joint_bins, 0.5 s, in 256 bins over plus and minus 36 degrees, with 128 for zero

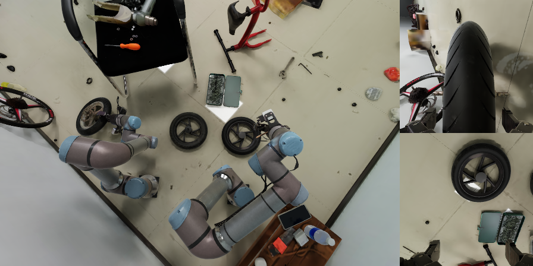R joints 44 -127 111 -94 -71 -41, 370 -365 425, 47 0 -88, 0 100 0, 87. L joints 84 -70 141 -171 -23 -160, 429 641 124, 16 91 -37, -20 -34 -92, 88. Camera 109 -94 1334, 21 6 -98, 8 -100 -4

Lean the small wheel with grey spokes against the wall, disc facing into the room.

128 128 128 128 128 128 254 131 132 127 119 127 135 242
